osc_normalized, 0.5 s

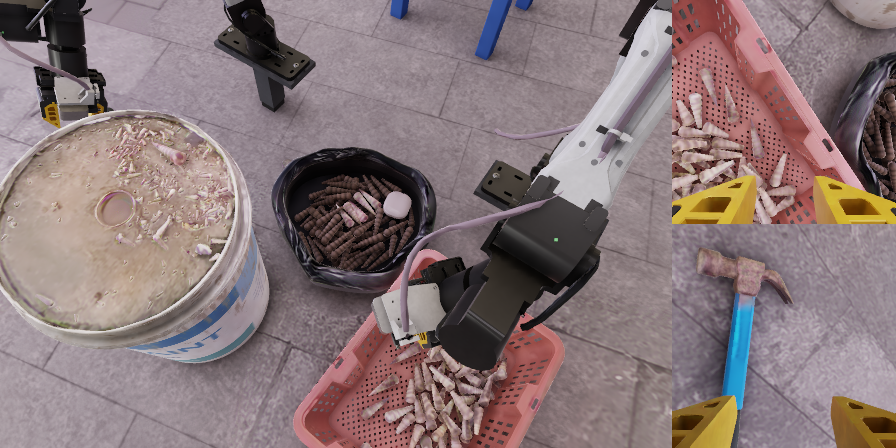R 357 -453 187, 50 9 -86, 80 -43 42, 47. L 318 244 242, 24 -36 -90, -58 -80 16, 28. Camera 512 262 845, -36 -28 -89, -59 81 -1

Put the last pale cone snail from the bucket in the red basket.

[0.000, 0.000, 0.000, 0.000, 0.000, 0.000, -0.02, 0.123, -0.432, 0.706, 0.001, -0.164, -0.392, 0.31]
